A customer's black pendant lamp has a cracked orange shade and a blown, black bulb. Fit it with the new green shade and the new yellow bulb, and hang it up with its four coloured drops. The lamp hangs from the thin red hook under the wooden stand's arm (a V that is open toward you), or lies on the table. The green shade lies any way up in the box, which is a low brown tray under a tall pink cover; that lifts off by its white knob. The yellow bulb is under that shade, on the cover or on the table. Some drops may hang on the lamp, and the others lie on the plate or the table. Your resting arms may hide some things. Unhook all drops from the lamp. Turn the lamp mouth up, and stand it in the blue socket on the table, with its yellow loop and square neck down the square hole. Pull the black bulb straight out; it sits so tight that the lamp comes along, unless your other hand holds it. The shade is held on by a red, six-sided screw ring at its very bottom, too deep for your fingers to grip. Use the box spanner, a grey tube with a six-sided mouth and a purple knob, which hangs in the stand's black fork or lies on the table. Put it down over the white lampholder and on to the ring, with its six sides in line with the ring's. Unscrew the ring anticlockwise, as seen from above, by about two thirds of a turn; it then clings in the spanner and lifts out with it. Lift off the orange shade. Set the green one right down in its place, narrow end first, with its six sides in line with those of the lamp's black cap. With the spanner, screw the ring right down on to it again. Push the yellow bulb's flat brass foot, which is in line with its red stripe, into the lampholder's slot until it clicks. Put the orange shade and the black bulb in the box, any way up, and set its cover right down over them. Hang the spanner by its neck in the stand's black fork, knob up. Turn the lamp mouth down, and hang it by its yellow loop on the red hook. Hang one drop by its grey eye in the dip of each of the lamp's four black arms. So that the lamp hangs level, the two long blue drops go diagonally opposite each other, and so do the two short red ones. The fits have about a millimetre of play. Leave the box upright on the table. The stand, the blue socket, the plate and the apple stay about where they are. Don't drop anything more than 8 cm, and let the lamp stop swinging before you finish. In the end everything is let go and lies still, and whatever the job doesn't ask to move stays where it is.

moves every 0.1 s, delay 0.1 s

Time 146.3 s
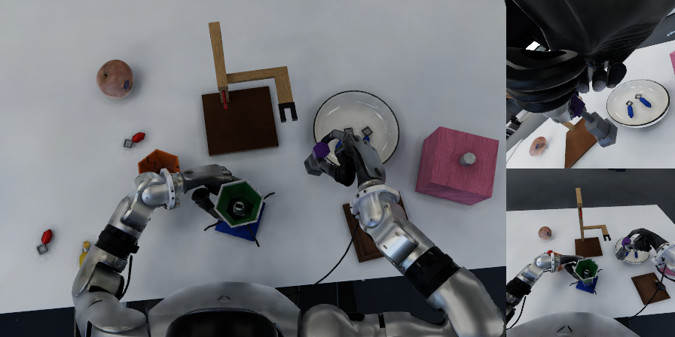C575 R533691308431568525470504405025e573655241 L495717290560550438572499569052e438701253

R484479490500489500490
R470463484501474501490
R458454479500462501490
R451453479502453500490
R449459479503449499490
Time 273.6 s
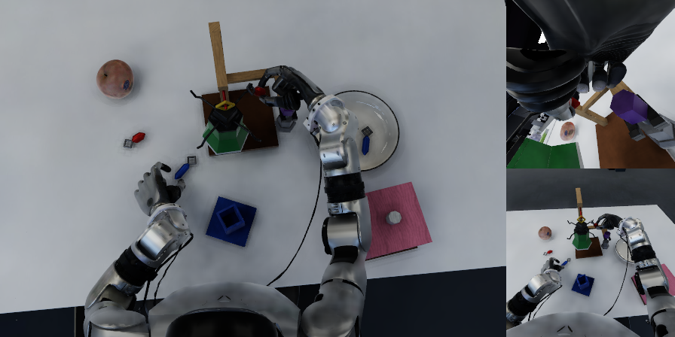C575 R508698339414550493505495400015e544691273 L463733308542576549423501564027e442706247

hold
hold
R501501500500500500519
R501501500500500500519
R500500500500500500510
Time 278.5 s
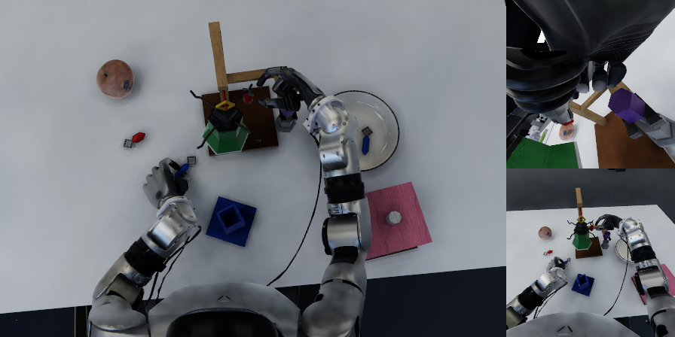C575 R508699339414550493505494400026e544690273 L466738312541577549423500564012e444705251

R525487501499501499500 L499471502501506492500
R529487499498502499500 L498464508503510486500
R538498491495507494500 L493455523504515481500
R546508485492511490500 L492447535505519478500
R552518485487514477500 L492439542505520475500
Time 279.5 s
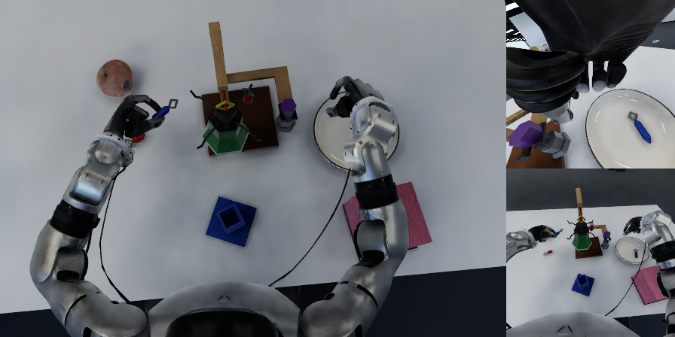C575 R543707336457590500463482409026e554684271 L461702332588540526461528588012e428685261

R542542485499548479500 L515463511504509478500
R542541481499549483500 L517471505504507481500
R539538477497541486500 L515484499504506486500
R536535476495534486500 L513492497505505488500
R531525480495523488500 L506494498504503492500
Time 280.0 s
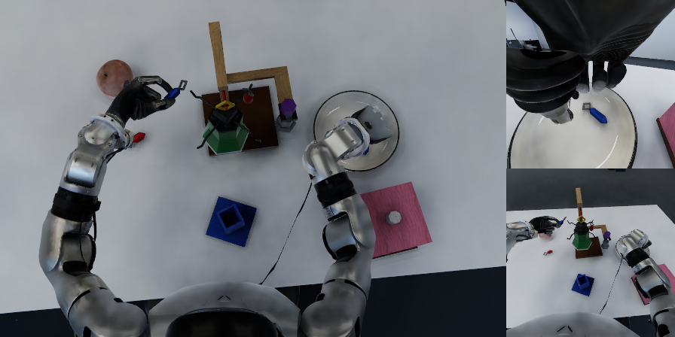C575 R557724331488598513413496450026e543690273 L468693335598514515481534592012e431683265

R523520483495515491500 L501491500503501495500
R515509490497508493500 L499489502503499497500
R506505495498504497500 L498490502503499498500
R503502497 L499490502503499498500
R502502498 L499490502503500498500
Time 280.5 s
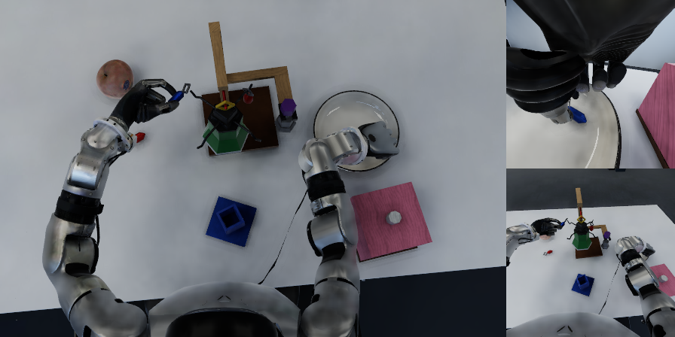C575 R563730326499599510406503466026e538691274 L469694335598510514483534593012e431685265

R502501498 L500491502
R502501498 L501494501
L500496501
hold
hold
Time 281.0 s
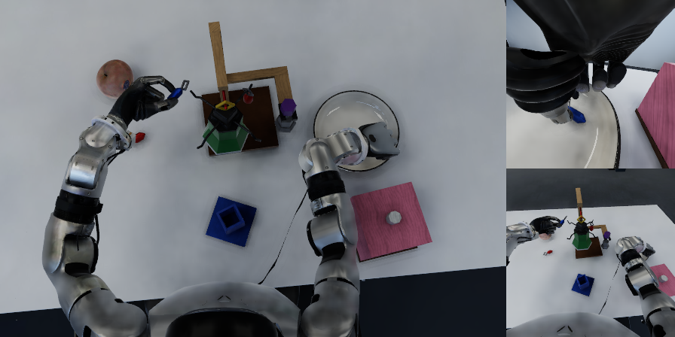C575 R563731326500600510406503467027e538691275 L469692335599509514484532593012e431685265

hold
hold
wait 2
L503503498
L507505496501499500500
L509508494
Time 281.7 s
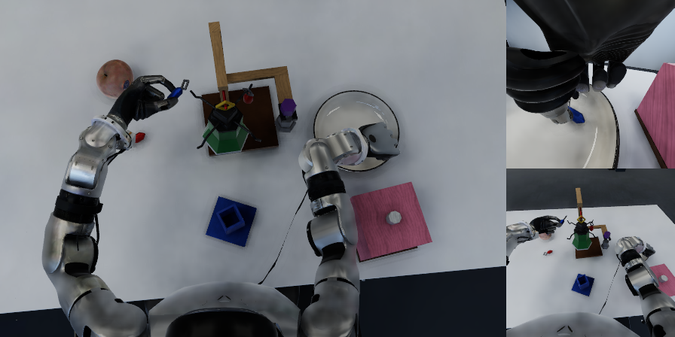C575 R564731326500600509406503466027e538691274 L469692335599509515483531594012e431685265

L508508493
L507508494
L508508494
L506509495
L503510495
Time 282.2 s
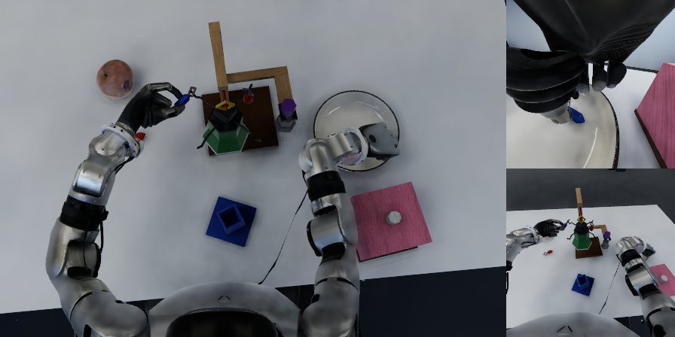C575 R564731326500600509406503467027e538691274 L472695333598508515483531594012e431688263

L501511495
L501511495
L502508497
L501506498
L501505498
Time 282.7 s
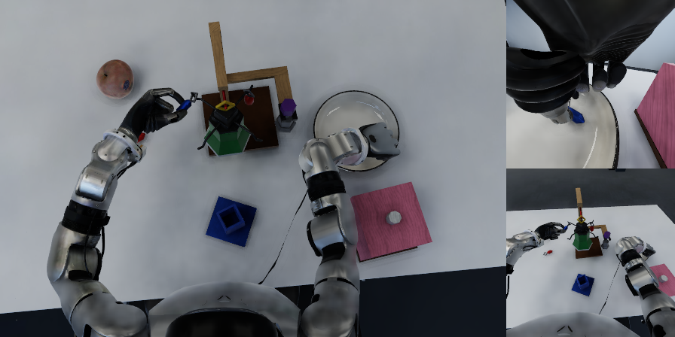C575 R564731326500600509406503467027e538691274 L472697331599507515484530594012e431690261

L501505498
L501505499
L501505499
L500504499
L499503499
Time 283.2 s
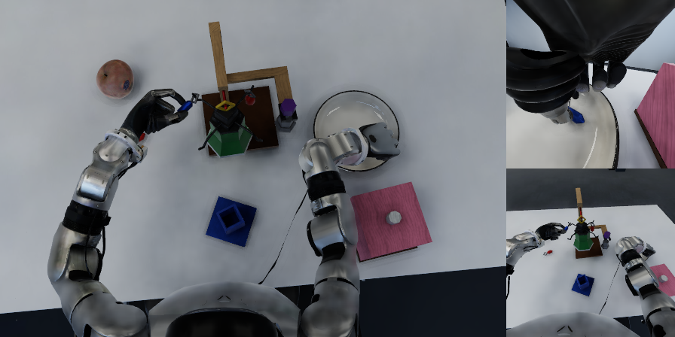C575 R564731326500600509406503467027e538691274 L472697331599507515484530594012e431690261

L499502500
hold
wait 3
L499501500500500500519
L499501500500500500519
L500500500500500500510
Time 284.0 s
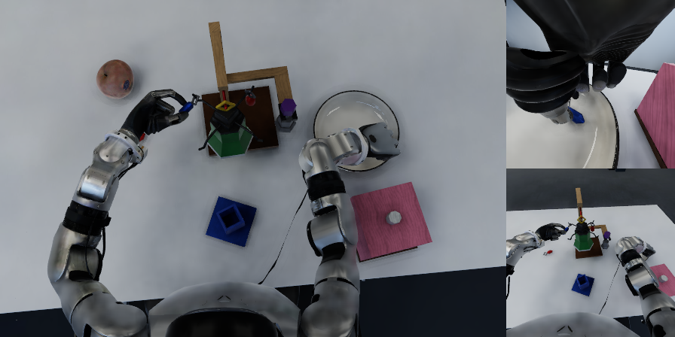C575 R564731326500600509406503467027e538691274 L472698331599508515483531594019e431690261

L501498500
hold
L501498500
L501498500
hold
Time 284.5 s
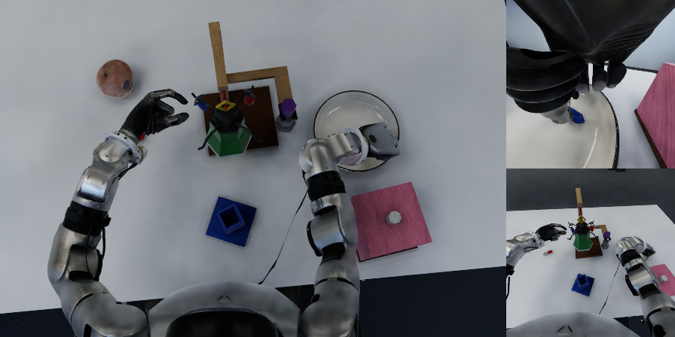C575 R564731326500600509406503467027e538691274 L472699331599508515483531594023e431690261

hold
hold
hold
hold
hold
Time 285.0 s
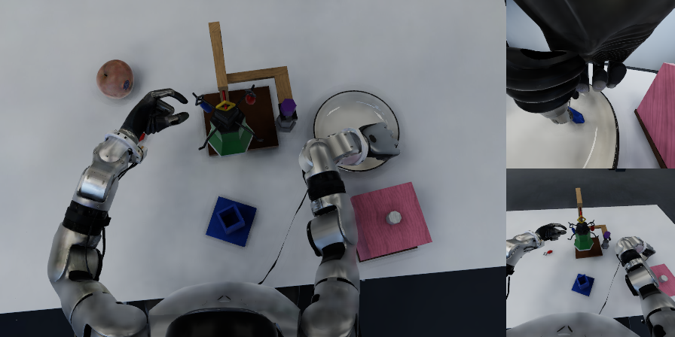C575 R564731326500600509406503467027e538691274 L472698331599508515483531594023e431690261

hold
hold
hold
hold
hold
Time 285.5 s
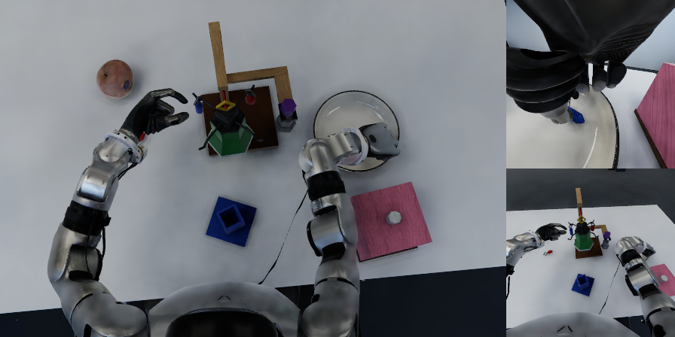C575 R564731326500600509406503467027e538691274 L472698331599508515483531594023e431690261

hold
hold
hold
hold
hold
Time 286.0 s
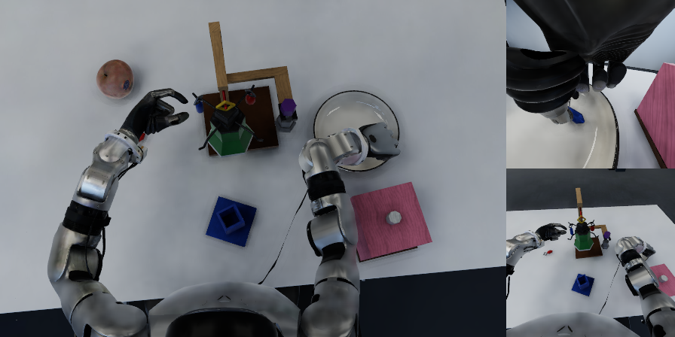C575 R564731326500600509406503467027e538692274 L472698331599508515483531594023e431690261

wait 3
R501508500501500499500
R503515500
R501518500
R499517501
R497510502
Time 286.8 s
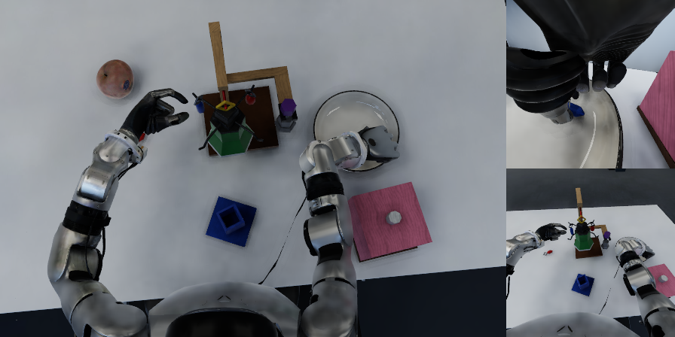C575 R565735325503600509406506467027e536692274 L472698331599508515483531594023e431690261

R497504502
R496503501500500501477
R496503501500499502477
R497502501500500501494
R496501501500499502495
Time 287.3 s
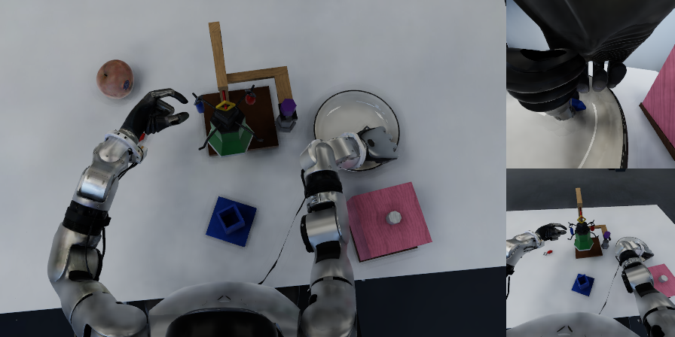C575 R565736326503599510406506467014e535691275 L472698331599508515483531594023e431690261

R497502500499500501495
R497501501500499501495
R499502499
hold
hold
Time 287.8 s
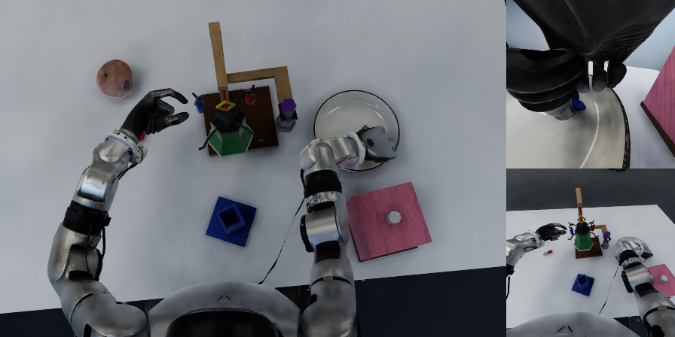C575 R565736326502599510406505467014e535691275 L472698331599508515483531594023e431690261

hold
hold
R500494498 L490499498
R501487498 L480497497
R500482500502498500490 L468498496499499506500
R501479504505495500490 L463501495498498511500
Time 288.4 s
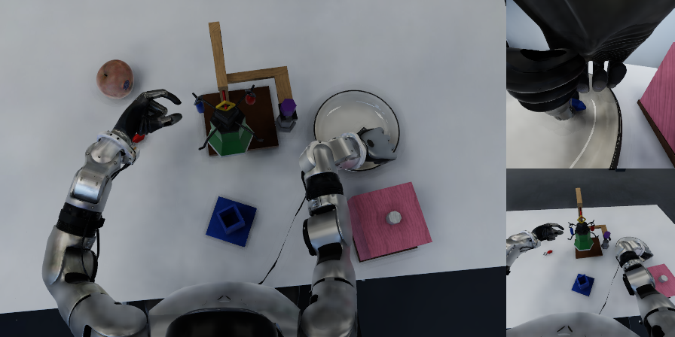C575 R564736325499600508406501466014e537693274 L468698330598510514483530594023e429688260

R492472513512485502490 L460523499496494528500
R483467520517476504490 L462543501494491541500
R466461521524464506490 L465557505492489553505
R453456518528455507490 L465560507492488558505
R449451505530454510490 L466561503492488555500
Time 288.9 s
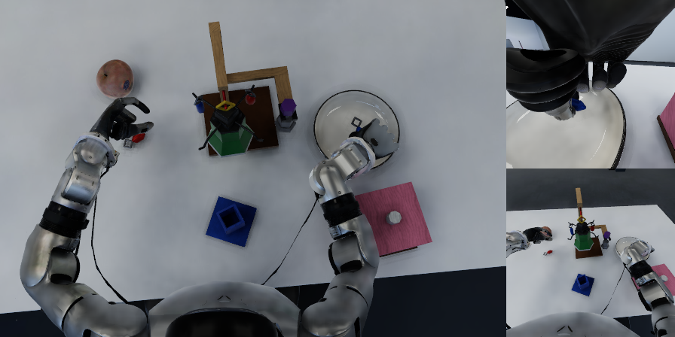C575 R560728328489597521417502445014e547697266 L454708330583552520464524590024e425683259

R450447495530456512490 L464562498492489551500
R454444485529461515490 L467549495494491537500
R457443481528466517490 L473534496497494525500
R459441478526470518490 L481517497500496513500
R460441476526473519490 L488508498500497506500
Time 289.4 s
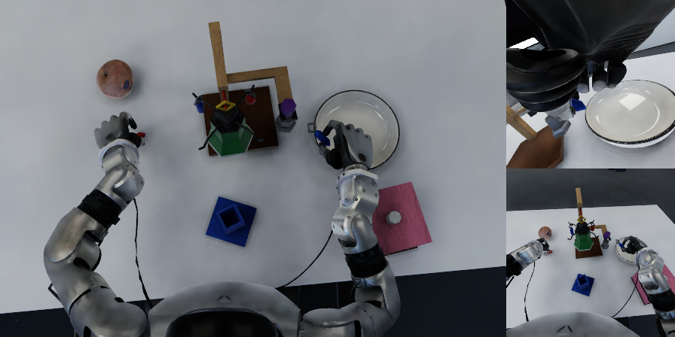C575 R536711321446578533468518407014e557704246 L443730330532593519445502583026e433685266

R462445478524476518490 L492503499500498503500
R463449480522478517490 L494502500
R469460488519482512490 L494502500
R473471493516485509490 L495501500
R482486500511490506490 L497501499
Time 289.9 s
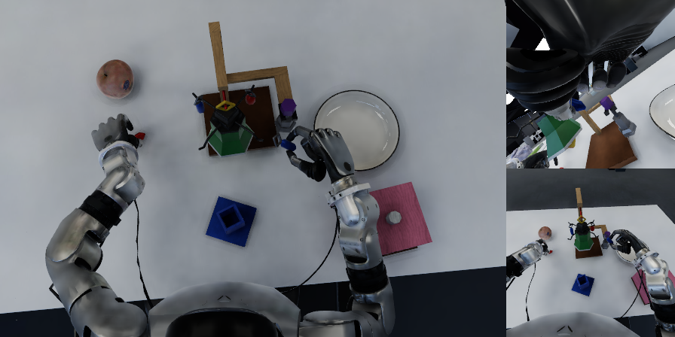C575 R518693312419553527496540408014e555706242 L441731330529594519444501583026e433686266

R487497504508493505490 L498501499
R495499504505497504490
R500496502503500503490
R503494501503501502490
R503493501503502502490
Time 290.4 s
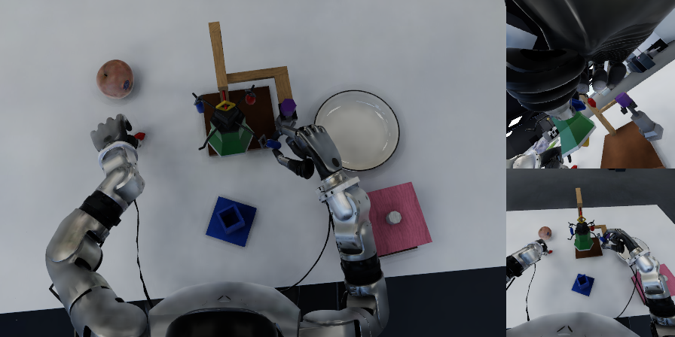C575 R513693312415548522503546411014e553707243 L441731330528594519443500582026e433686266

R503493502502502502490
R504494502502502502490
R504495501
R502496501
R501498500
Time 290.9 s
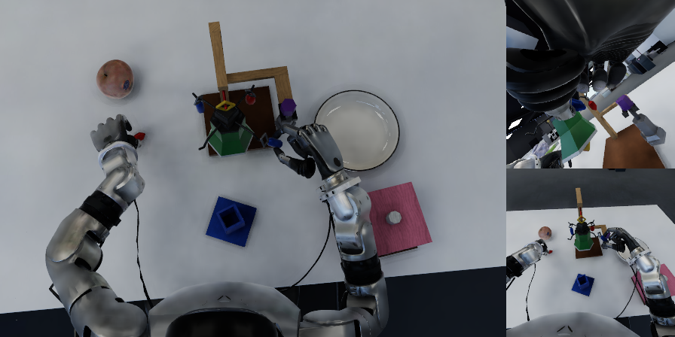C575 R514692313414546524501547412014e553707243 L441731330528594519443500582026e433686266

hold
hold
hold
hold
R500503501501498502490
R500505501502496504490
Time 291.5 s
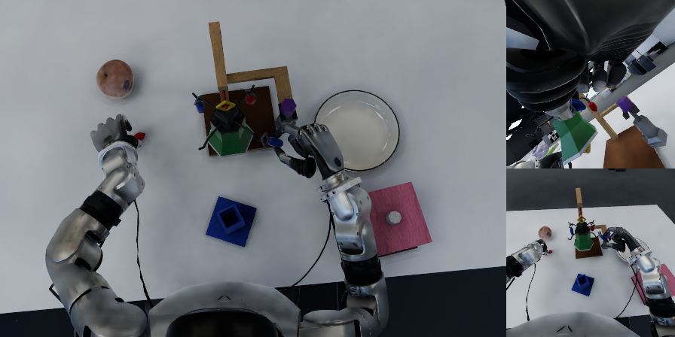C575 R514691313414545524501548412014e553707243 L441731330528594519443500582026e433686266

R499507502502496504490
R497506502502497504490
R495507503
R493507503
R493508504
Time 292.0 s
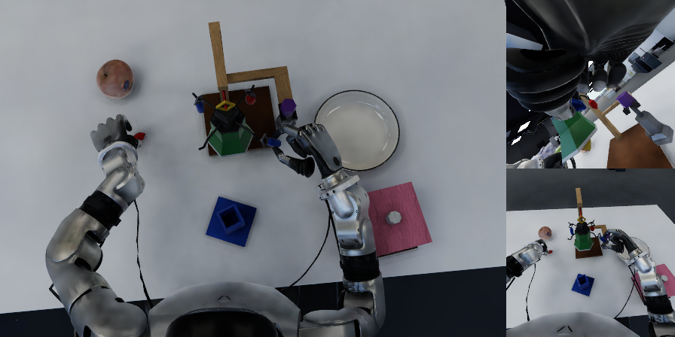C575 R513694313411540522501550413014e552708244 L441731330528594519443500582026e433686266

R492508504
R495509504
R497509503
R499509502
R498509502
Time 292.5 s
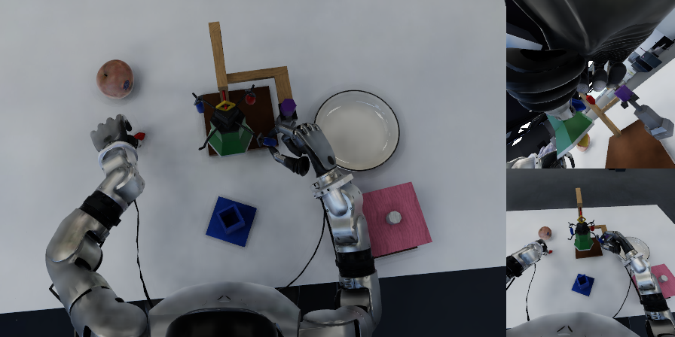C575 R512697315411539522501550413014e550708244 L441731330528594519443500582026e433686266

R498507502
R499506501
R500504500
R500504500
R500504500
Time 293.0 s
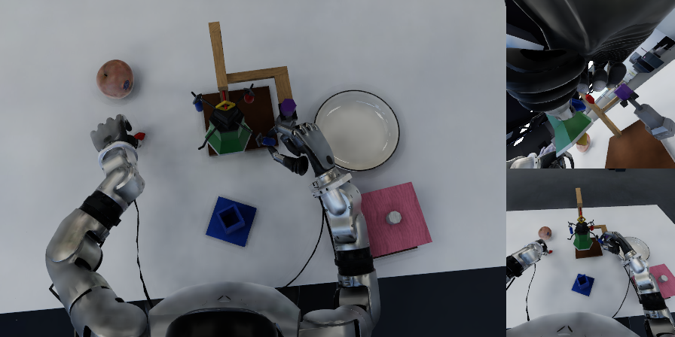C575 R511698315410539522501551414014e550708245 L441731330528594519443500582026e433686266

R499504500
R500504500
R500503500
R500503500
R500503500
R501502500
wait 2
R501501500499500499518
R501501500499500499518
